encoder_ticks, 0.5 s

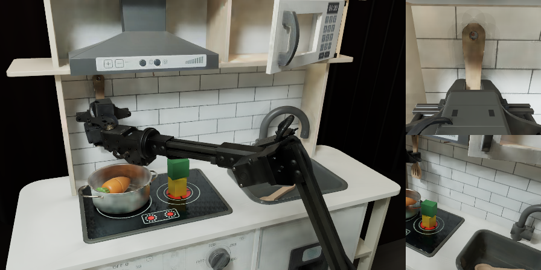R joints 37 29 -23 -98 40 99, 489 235 169, 100 -6 -1, -6 -100 1, 15. Camera -196 334 391, 83 -40 -38, -42 -91 3
2469,2377,1785,933,2508,3173,15

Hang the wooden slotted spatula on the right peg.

2471,2254,1973,873,2524,3262,0
